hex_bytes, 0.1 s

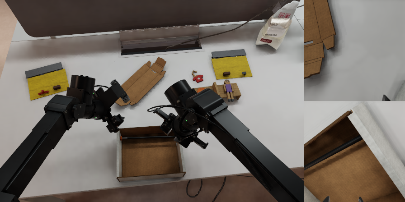R 59 636 243, -22 97 10, 80 24 -56, 24. L -123 662 346, 44 80 40, 57 9 -82, 71. Camera 756, 0 87 50, 100 0 0

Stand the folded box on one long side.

8008008008037FFA14B8C7E977C85E83982173C2DD
